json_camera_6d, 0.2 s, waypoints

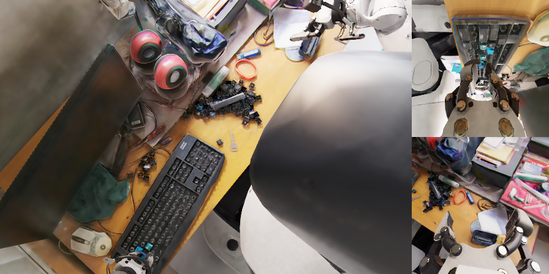R 245 -334 903, -80 -9 59, 21 -97 14, 120. L -178 335 889, 13 -6 99, -86 -51 8, 13. Camera 1008, 0 -15 -99
{"right": {"position": [0.245, -0.334, 0.903], "rotation": [-0.561, -0.238, -0.793, 0.213, -0.967, 0.139], "gripper": 0.120}, "left": {"position": [-0.178, 0.335, 0.889], "rotation": [-0.500, 0.859, 0.115, -0.856, -0.510, 0.084], "gripper": 0.013}}

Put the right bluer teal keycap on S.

{"right": {"position": [0.245, -0.334, 0.903], "rotation": [-0.561, -0.238, -0.793, 0.213, -0.967, 0.139], "gripper": 0.120}, "left": {"position": [-0.179, 0.335, 0.897], "rotation": [-0.500, 0.858, 0.114, -0.856, -0.510, 0.083], "gripper": 0.007}}
